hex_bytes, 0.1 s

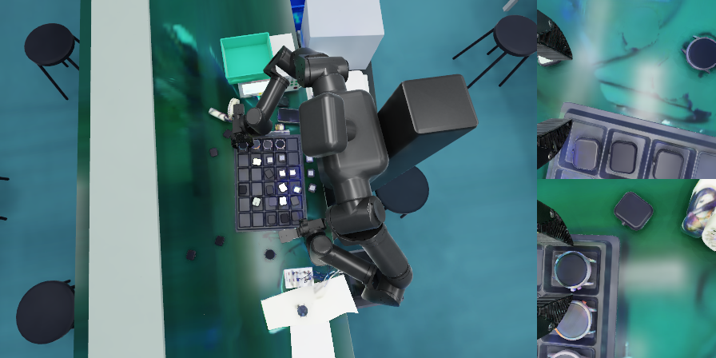R -116 1444 536, 0 100 0, 100 0 9, 54. L 174 1411 104, 0 100 -1, -26 1 97, 66. Camera 1483, 1 97 24, 100 -1 0

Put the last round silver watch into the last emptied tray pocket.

7E689B7537F57A880167C8008008008008008005F0
